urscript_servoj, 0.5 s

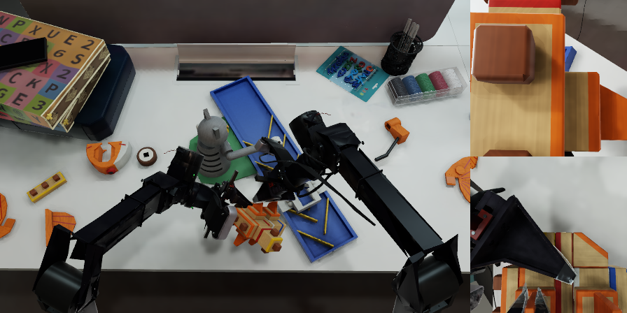R joints 25 109 98 -67 -44 12, 314 -33 162, -18 69 -70, 21 -67 -71, 5. L joints -27 108 70 -22 62 103, 298 -13 106, -19 -89 -41, -65 43 -63, 31. Camera 5 1 938, 47 2 -88, 0 -100 -2
servoj([0.4281, 1.9052, 1.7094, -1.1728, -0.7594, 0.2029]) # right
rq_move(240) # right
servoj([-0.4627, 1.8893, 1.2155, -0.3912, 1.0755, 1.8047]) # left
rq_move(164) # left

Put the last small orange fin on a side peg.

servoj([0.4280, 1.9018, 1.7048, -1.1600, -0.7565, 0.2037]) # right
rq_move(125) # right
servoj([-0.4631, 1.8900, 1.2207, -0.4054, 1.0603, 1.8042]) # left
rq_move(255) # left
